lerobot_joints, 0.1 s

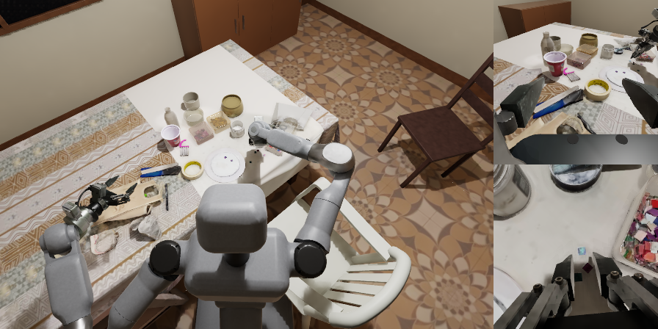R joints -139 -65 99 80 154 -27 57, 650 -61 32, 42 3 -91, 6 -100 0, 25. L joints 135 -52 -122 -120 -74 26 50, 301 452 265, 89 -38 -27, -38 -92 4, 88. Camera -186 -44 1168, 53 3 -85, 3 -100 -1
{"right_j1.pos": -138.7, "right_j2.pos": -65.0, "right_j3.pos": 99.4, "right_j4.pos": 79.8, "right_j5.pos": 154.0, "right_j6.pos": -27.5, "right_j7.pos": 57.2, "right_grip.pos": 29, "left_j1.pos": 135.1, "left_j2.pos": -51.6, "left_j3.pos": -122.4, "left_j4.pos": -120.0, "left_j5.pos": -74.4, "left_j6.pos": 25.6, "left_j7.pos": 50.5, "left_grip.pos": 100}

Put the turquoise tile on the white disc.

{"right_j1.pos": -140.5, "right_j2.pos": -65.9, "right_j3.pos": 99.0, "right_j4.pos": 77.6, "right_j5.pos": 152.2, "right_j6.pos": -28.2, "right_j7.pos": 55.0, "right_grip.pos": 30, "left_j1.pos": 135.1, "left_j2.pos": -51.6, "left_j3.pos": -122.4, "left_j4.pos": -120.0, "left_j5.pos": -74.4, "left_j6.pos": 25.6, "left_j7.pos": 50.5, "left_grip.pos": 100}
